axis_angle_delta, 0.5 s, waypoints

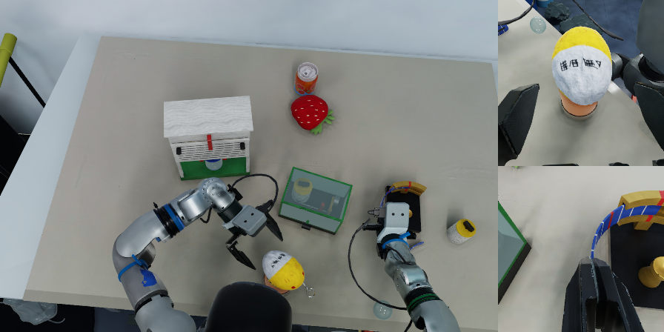R 349 -292 57, 85 2 -53, 4 -100 3, 2. L 208 -11 154, -55 -68 -49, -78 62 2, 81. Camera -34 12 1058, 44 3 -90, 7 -100 1

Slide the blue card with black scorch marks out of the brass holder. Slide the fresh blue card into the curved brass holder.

right position: 2.6 0.1 0.1; rotation: 0.01 0.01 -1.00 19.9; gripper: 0.0
left position: 0.0 0.0 0.0; rotation: -0.08 0.74 -0.67 0.1; gripper: 8.2
